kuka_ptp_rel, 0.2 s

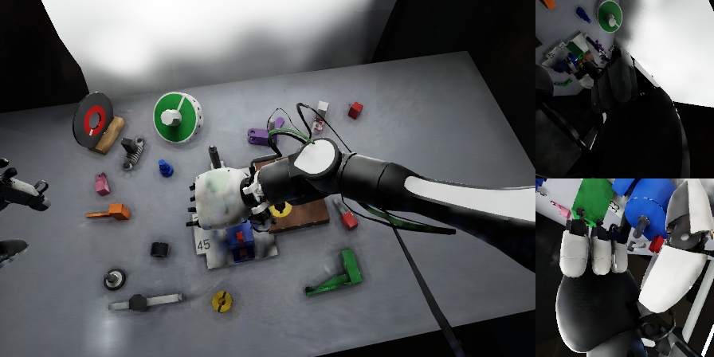R joints -27 -92 89 -107 33 13, 427 41 35, -42 7 -90, -23 -97 3, 51, tips 43 111 70, 45 36 76, 27 74 4, 40 74 -9, 51 73 -27. L joints 72 -34 73 18 -67 24, 418 315 192, -20 -64 -74, 79 -56 26, 43, tips 34 -107 71, 35 -38 73, 12 -75 5, 24 -77 -10, 38 -77 -26. Camera 224 18 640, 42 -7 -90, -16 -99 0

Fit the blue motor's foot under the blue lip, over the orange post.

R: PTP_REL {A1 -0.85, A2 1.17, A3 -3.01, A4 1.03, A5 -3.33, A6 -3.48}
R: GRIP(2.7)
L: GRIP(39.7)
